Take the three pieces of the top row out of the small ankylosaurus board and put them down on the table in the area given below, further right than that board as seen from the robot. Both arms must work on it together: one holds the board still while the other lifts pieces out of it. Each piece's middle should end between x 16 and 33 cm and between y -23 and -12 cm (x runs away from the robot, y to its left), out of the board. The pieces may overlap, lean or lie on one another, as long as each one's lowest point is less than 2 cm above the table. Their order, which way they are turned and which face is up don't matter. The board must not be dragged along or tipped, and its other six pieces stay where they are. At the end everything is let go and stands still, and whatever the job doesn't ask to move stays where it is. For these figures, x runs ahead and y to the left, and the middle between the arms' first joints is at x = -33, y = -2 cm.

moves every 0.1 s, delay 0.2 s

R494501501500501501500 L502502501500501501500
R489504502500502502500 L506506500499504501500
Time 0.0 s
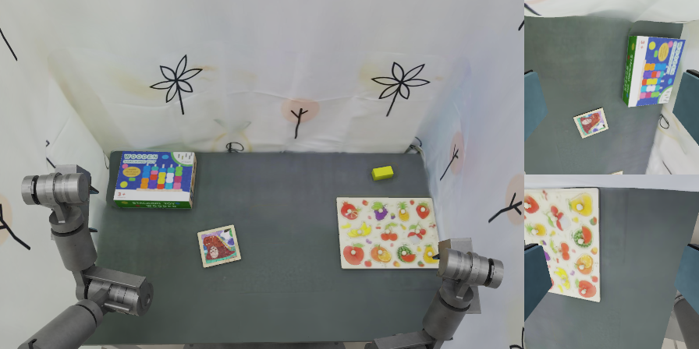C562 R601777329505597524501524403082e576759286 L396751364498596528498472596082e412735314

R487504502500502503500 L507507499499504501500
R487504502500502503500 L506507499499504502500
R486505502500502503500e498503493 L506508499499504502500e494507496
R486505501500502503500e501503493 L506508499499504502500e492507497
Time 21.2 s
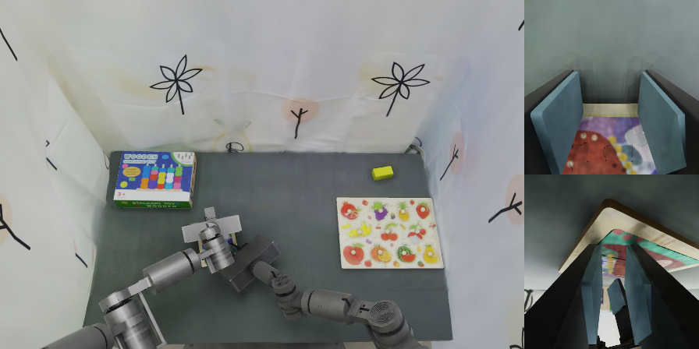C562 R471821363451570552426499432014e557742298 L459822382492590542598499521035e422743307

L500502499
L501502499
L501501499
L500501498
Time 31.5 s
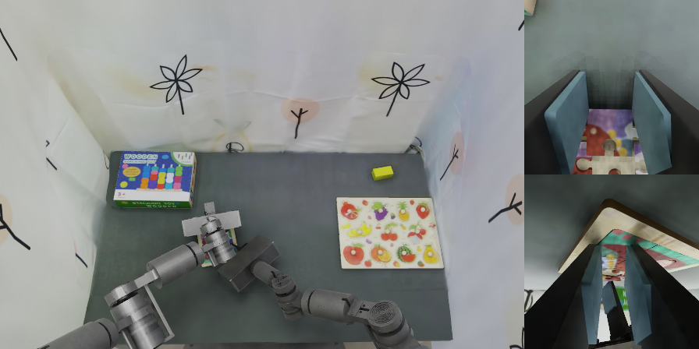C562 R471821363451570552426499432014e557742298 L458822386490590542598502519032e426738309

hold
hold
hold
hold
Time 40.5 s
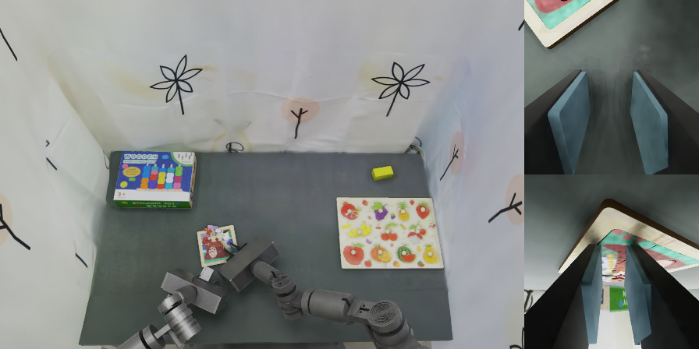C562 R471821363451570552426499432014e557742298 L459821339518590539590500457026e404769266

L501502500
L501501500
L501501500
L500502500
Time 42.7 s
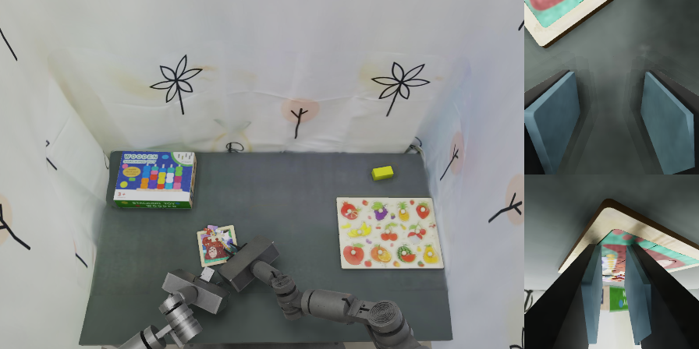C562 R471821363451570552426499432014e557742298 L459821339518590538590500457040e404769266

L494490506501498500500
L496492510
L496492512500498500500
L496492512
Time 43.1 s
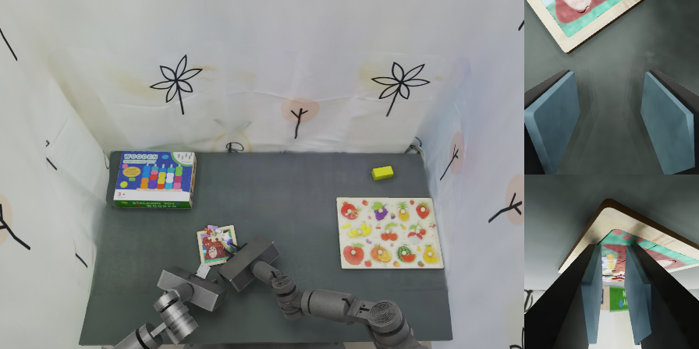C562 R471821363451570552426499432014e557742298 L457817341518590539591500458040e403769267

L498494510500498500500
L499495511
L499496513500498500500
L499496514500497500500
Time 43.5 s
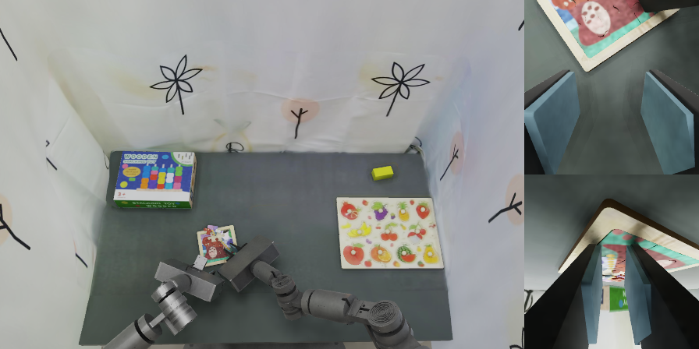C562 R471821363451570552426499432014e557742298 L455815345517590540592500460040e404768270

L500496514500495499500
R501501500 L500496515e498495517
L500496514500498500500e495494518
L499497515501498501500
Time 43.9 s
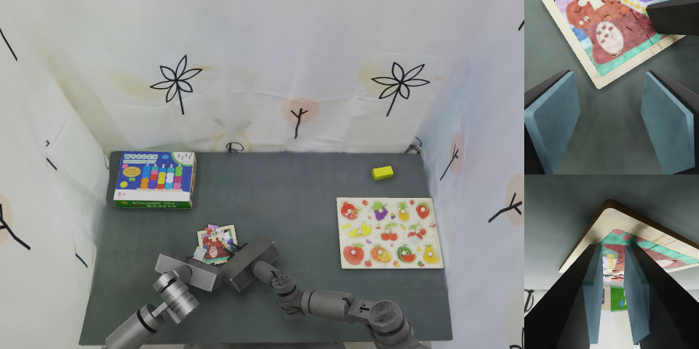C562 R471821363451570552426499433013e557742298 L455813351515591540593500464040e406766275

L501498515501498501500
L501499514500497500500
L501498514
L501499514500498500500e497492517
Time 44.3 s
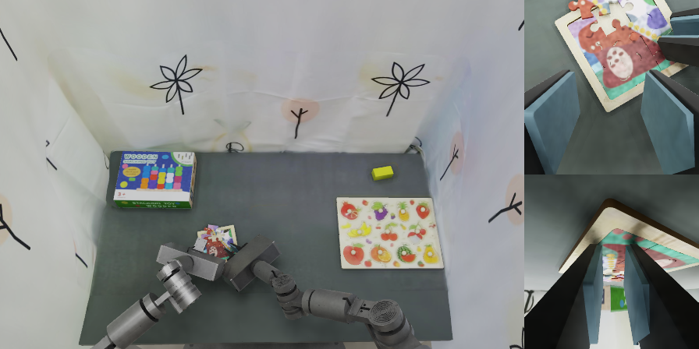C562 R471821363451570552426499433013e558742299 L455812357513590541595501467040e405764281

L501499515500497501500e497492518
L500498510
L501499509500499500500
L501500512500498500500
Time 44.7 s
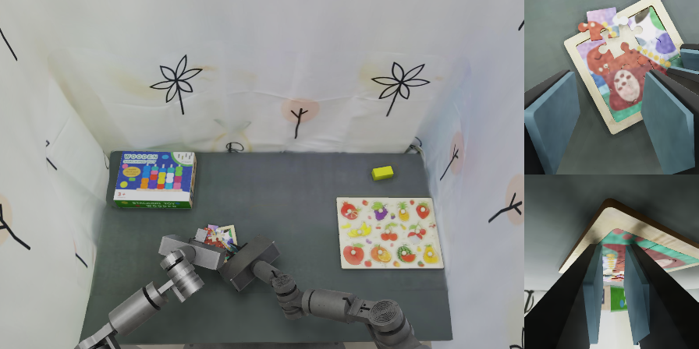C562 R471821363451570552426499433013e558742299 L455812363511591541596501471040e406761287

L501500514500497500500
L502500514e499492515
L502500515501498500500e497491516
L500500515501498501500
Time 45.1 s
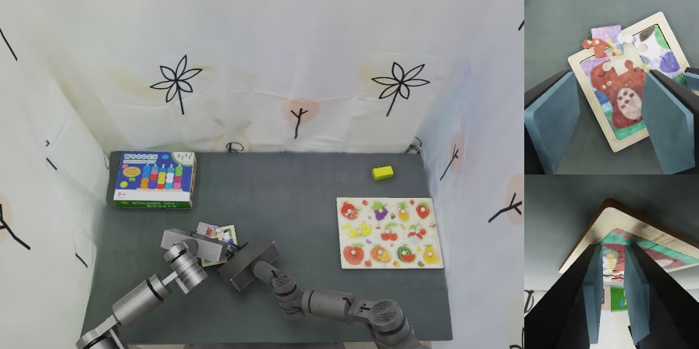C562 R471821363451570552426499433013e558742299 L456812368511591541596501473040e407759291

L501501513500498500500
L503502513500498500500
L502502512500498500500
L502501511500498500500e500491512
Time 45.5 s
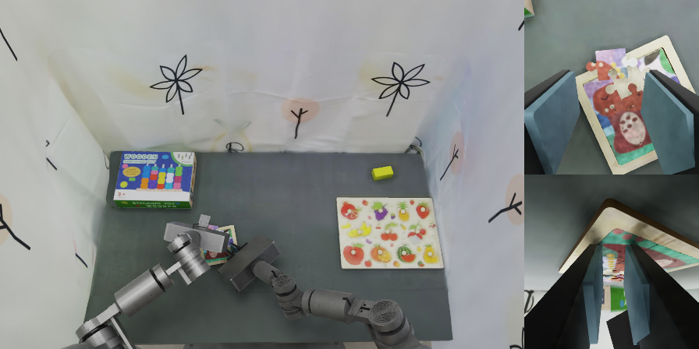C562 R471821363451570552426499433013e558742299 L456813373509590542597501476040e408756296

L501502510e499491513
L501501509500499500500
L500502508
L501502507501499500500
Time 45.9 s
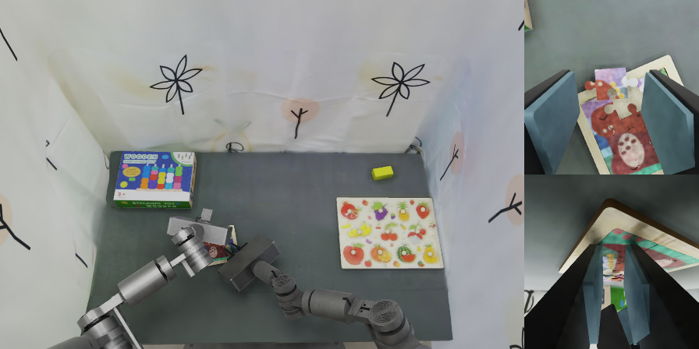C562 R471821363451570552426499433013e558742299 L457814378508590542598501479040e409752300

L501502506
L501503505500499500500
L501502505e501493508
L501502504500499500500e500493508
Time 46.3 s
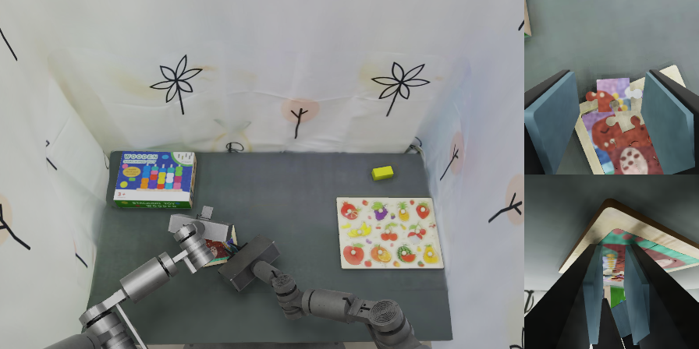C562 R471821363451570552426499433013e558742299 L458815380508590542598501480040e410751302

L500502505
L500501504
L500501503500499500500
L500501502
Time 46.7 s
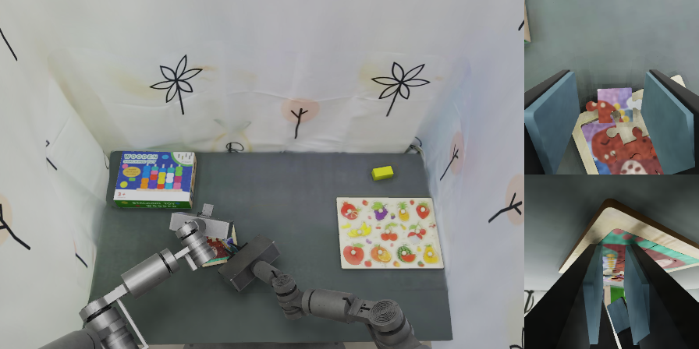C562 R471821363451570552426499433013e558742299 L458816382507590542598501481040e410749304

L501501501
L500502501
L500502502
L500502502
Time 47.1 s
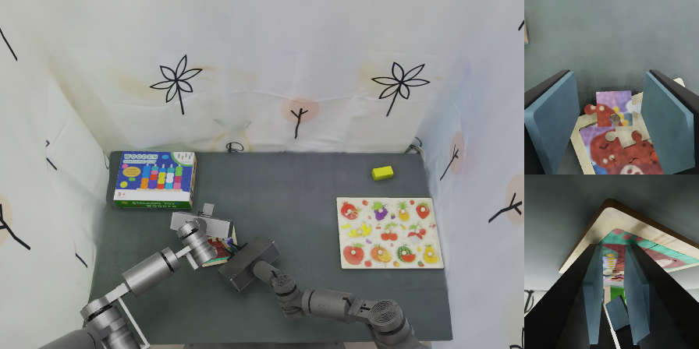C562 R471821363451570552426499433013e558742299 L458817383507590542598501482040e411748305

L501502501
L501502501
L500502501
L500502501
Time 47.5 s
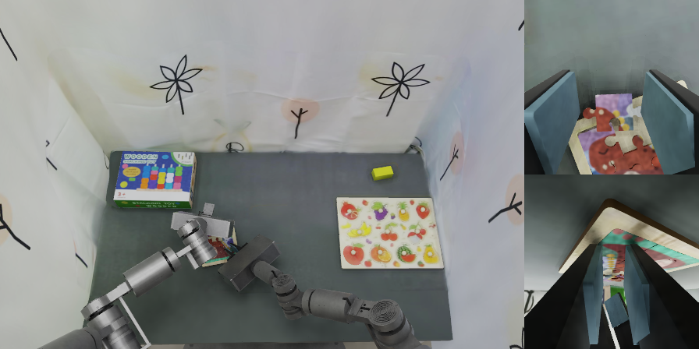C562 R471821363451570552426499433013e558742299 L458818384507590542598501482040e412748305

L500502501
L500502501
L500502501
L500501501500499501500
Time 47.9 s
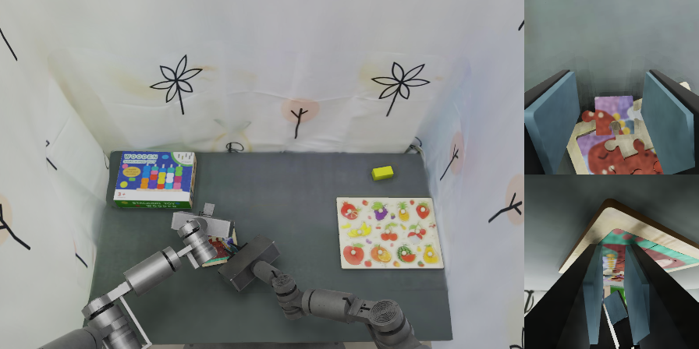C562 R471821363451570552426499433013e558742299 L458819384507590542598501482040e412748305

L500501501
hold
hold
hold
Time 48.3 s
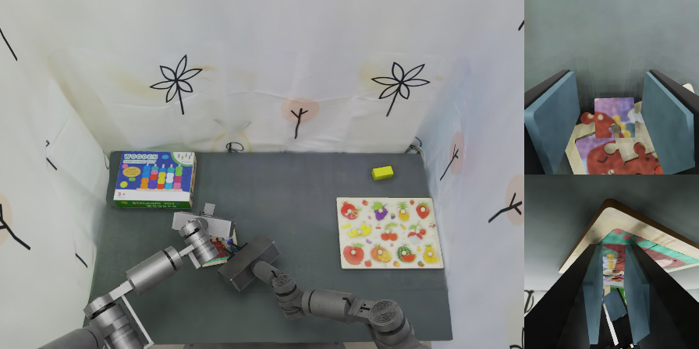C562 R471821363451570552426499433013e558742299 L458819384506591542598502483040e413747305

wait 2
L501502499500498500500
L502504498500497500500
L501504498500498500500
L500504499
L500504500
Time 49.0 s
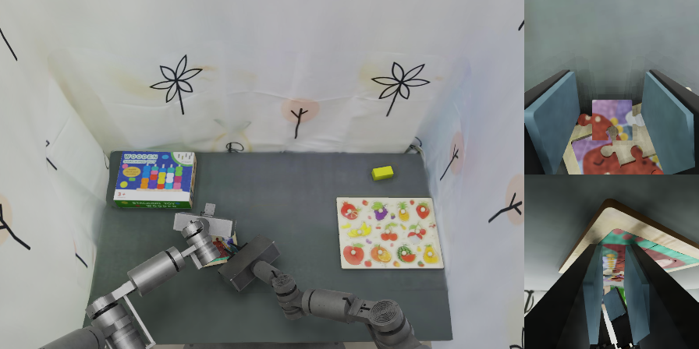C562 R471821363451570552426499433013e558742299 L459819384505590543599502485040e414747305

L500502500
L500502500
L500503500
L500503500
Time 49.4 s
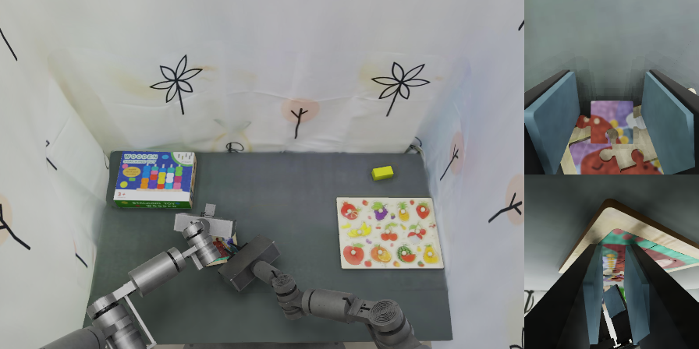C562 R471821363451570552426499433013e558742299 L459821384504590543599502486040e415747305

L500503500
L500503500
L500502500
L500501500500500500495
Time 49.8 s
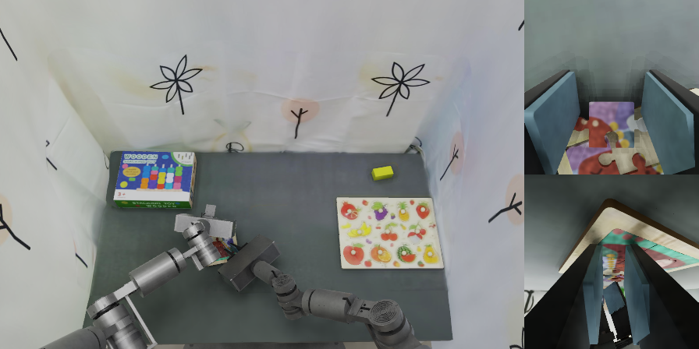C562 R471821363451570552426499433013e558742299 L459822385504590543599502486040e415747305

L500501500500500499495
L500501500500500500495
L499500499500500500495
L500500500500500500495
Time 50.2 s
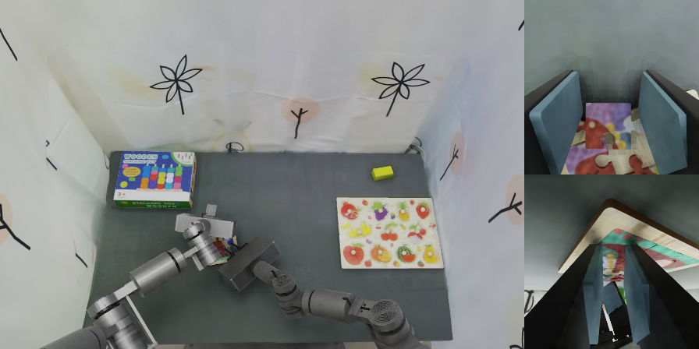C562 R471821363451570552426499433013e558742299 L459822385505590543599501486035e415747305

L500501500500500500495
L501500500500500500495
L500500500500500500495
L500500500500500500495
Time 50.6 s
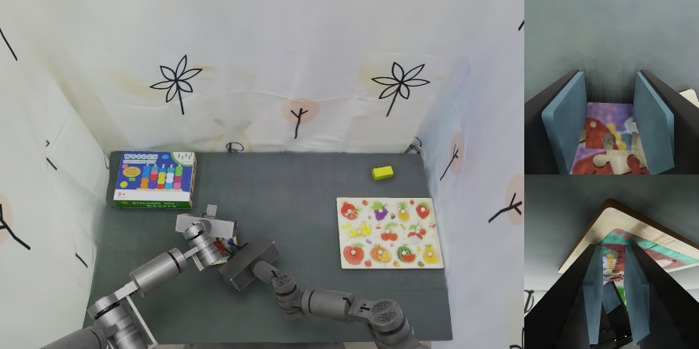C562 R471821363451570552426499433013e558742299 L460822385505590543599501486029e415747305

L499500500500500500495
L500499500500500500495
L500499500500500500509
L500499500
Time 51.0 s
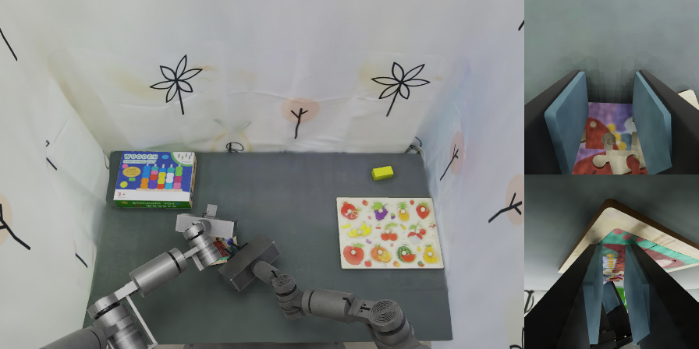C562 R471821363451570552426499433013e558742299 L460822385505590543599501486028e415747305

L500498500
L500497500
L500498500500498500500
hold
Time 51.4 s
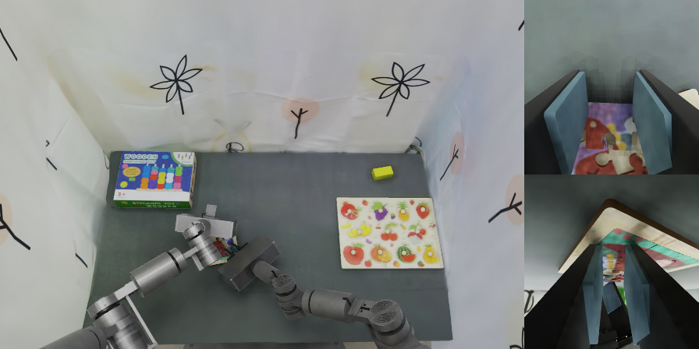C562 R471821363451570552426499433013e558742299 L459822385505590543599501486028e415747305

L501499500500496500500e501497503
L501499500500494500500
L500499501500493500500
L501499501500492499500
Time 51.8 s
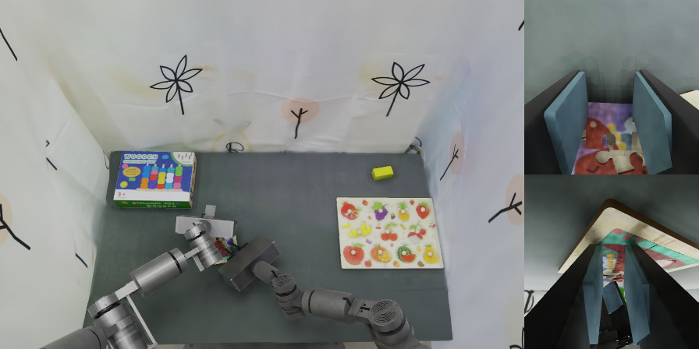C562 R471821363451570552426499433013e558742299 L459822384503590543599501490028e415747305

L501500500500491500500
L501499501500490500500
L501499501500491500500
L501499501500491500500
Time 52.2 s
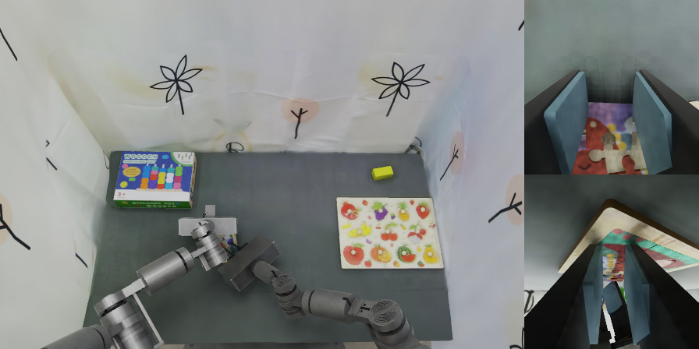C562 R471821363451570552426499433013e558742299 L459822384498590543600502502028e419745306

L501500500500492500500
L501500500500494500500
L501500500500496500500
hold
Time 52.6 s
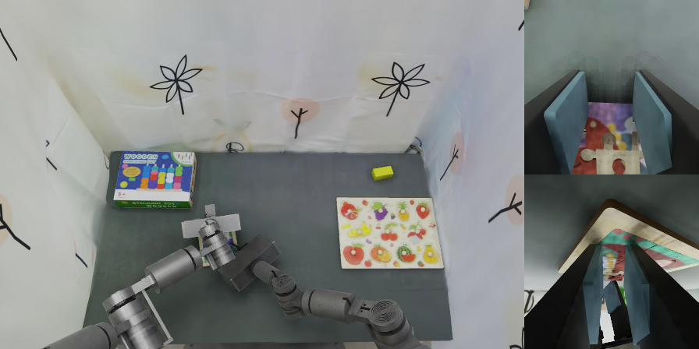C562 R471821363451570552426499433013e558742299 L459822385491590542599502516028e425741307

hold
L500501500
L500501500500499500514
L500500500500499500510
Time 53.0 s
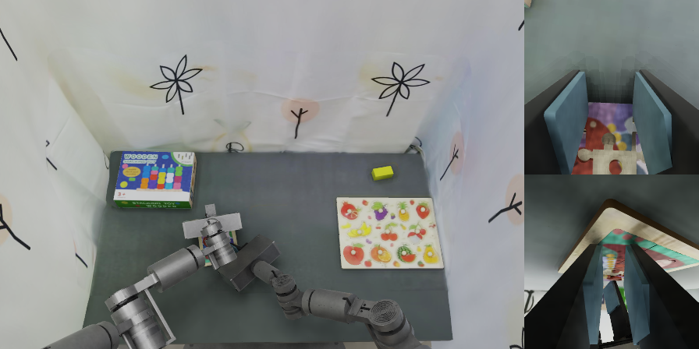C562 R471821363451570552426499433013e558742299 L459822385490590542598502519028e426740307

Le497498503
Le496499503
hold
hold
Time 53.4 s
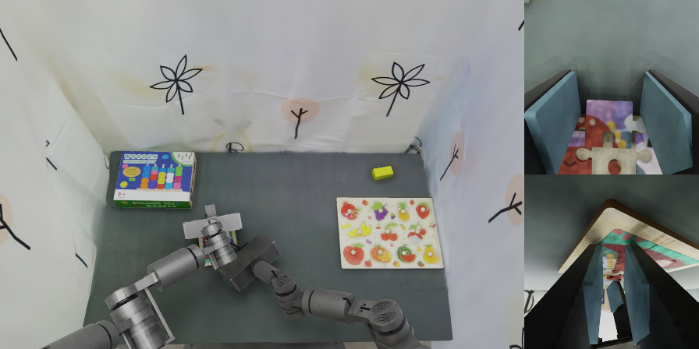C562 R471821363451570552426499433013e558742299 L459822385490590542598502520039e426740308

hold
hold
hold
hold
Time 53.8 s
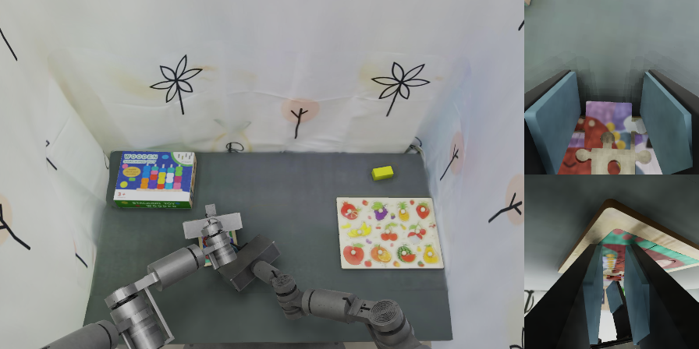C562 R471821363451570552426499433013e558742299 L459822385490590542598502520039e426740308

hold
L499500501500502500500
L498500501500505500500
L499501501500503500500
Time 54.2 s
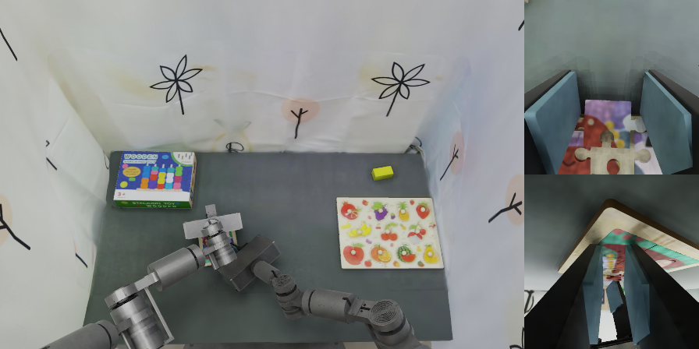C562 R471821363451570552426499433013e558742299 L459822385490590542598502519039e426740308

L499502500
L499502500
L500502500
L500501500500501500495
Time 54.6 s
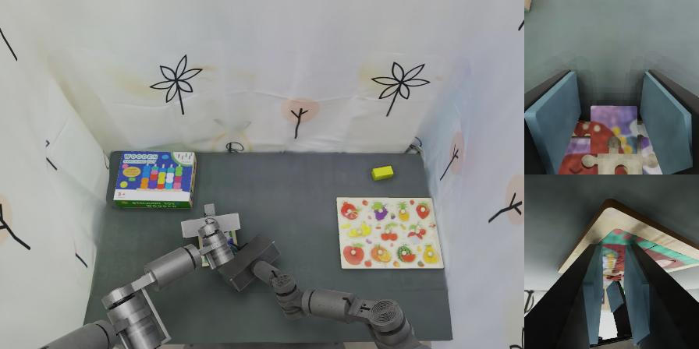C562 R471821363451570552426499433013e558742299 L458823385492590542599502516039e424740308

L500500500500501500495
L500500501500500500495
L500500501500500500495
L500499500500501500495
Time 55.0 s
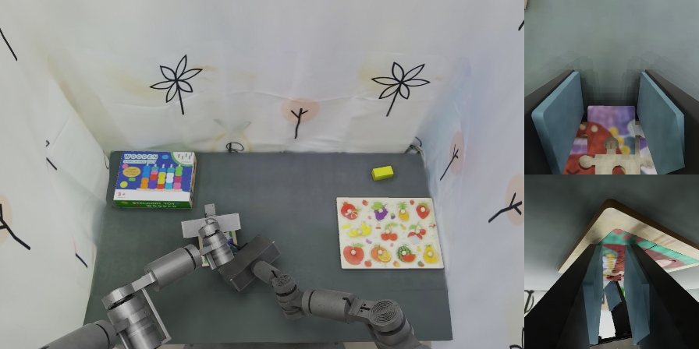C562 R471821363451570552426499433013e558742299 L458823385492590542599501516035e424740308

L499500500500500500495
L500501500500500500495
L501500500500500500495
L500500500500500500495
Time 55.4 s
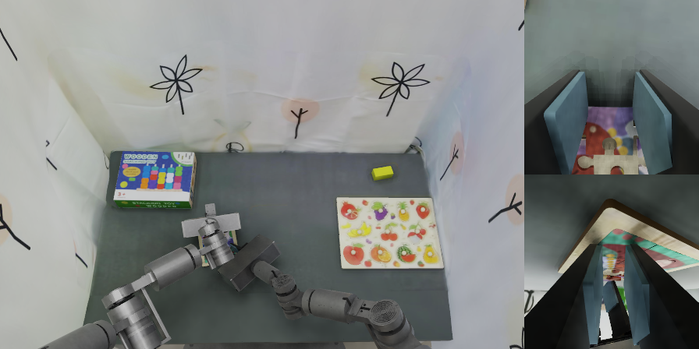C562 R471821363451570552426499433013e558742299 L459823386492590543599501516028e424740308

L500500500500500500495
L500499500500500500508
hold
L500498500
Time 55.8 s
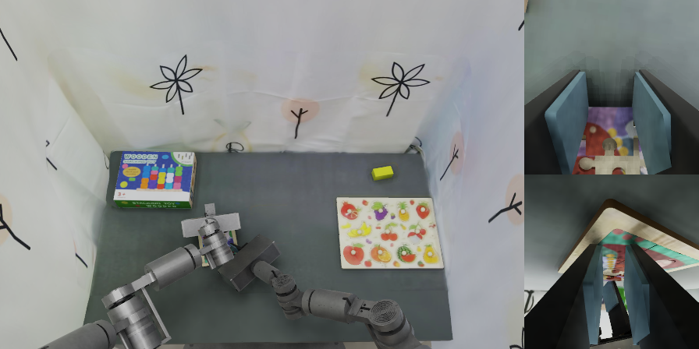C562 R471821363451570552426499433013e558742299 L459823386492590543599501516028e424740308

L500497500
L500496500
L500495500
L500493500
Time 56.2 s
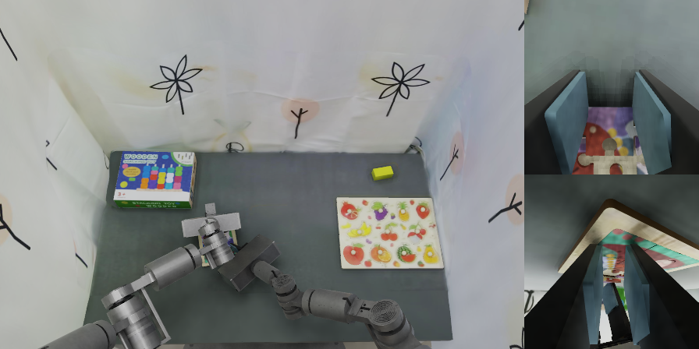C562 R471821363451570552426499433013e558742299 L459822386492590543599501516028e424740308

L500493500
L500496501
hold
hold
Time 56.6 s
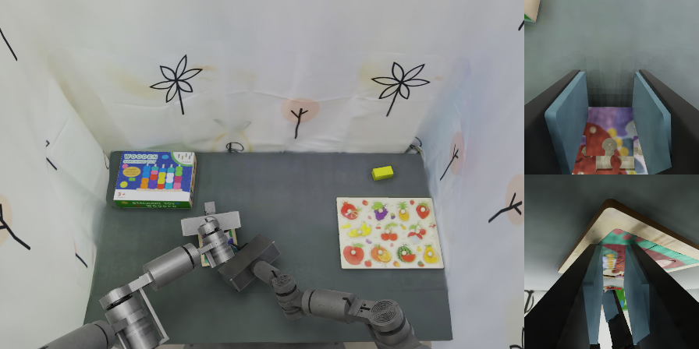C562 R471821363451570552426499433013e558742299 L459819385492590543599501516028e423741308

hold
L500496499
L500492498
L499490496500502499500
L498489494
L498493495500502500500
